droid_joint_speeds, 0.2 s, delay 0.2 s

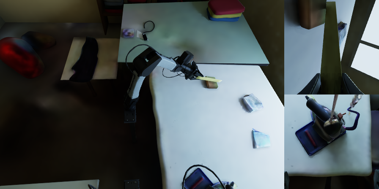R joints -12 77 99 -84 -7 -11, 274 -306 319, 49 2 -87, 2 -100 -1, 98. L joints 27 108 66 8 37 -81, 485 410 137, 86 -23 -45, 48 10 87, 25. Camera 55 -208 967, 3 52 -85, 100 -6 0

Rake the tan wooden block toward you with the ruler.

[0.00, 0.00, 0.00, 0.00, 0.00, 0.00, 0.00, -0.04, 0.09, 0.53, -0.79, -0.10, 0.67, 1.00]
